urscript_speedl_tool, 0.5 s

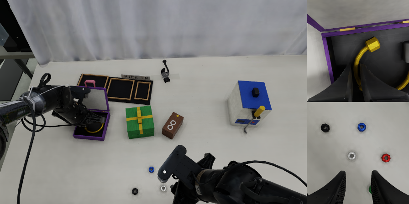R 64 532 111, -29 93 23, 63 0 78, 29. L -244 635 336, 3 99 16, 99 0 -15, 6. Camera 655, 0 83 56, 100 0 0

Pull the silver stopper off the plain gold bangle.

speedl(in_tool([0.000, 0.000, 0.000, 0.00, 0.00, 0.00]), a=5) # right
rq_move(183) # right
speedl(in_tool([0.000, 0.000, 0.000, 0.00, 0.00, 0.00]), a=5) # left
rq_move(205) # left
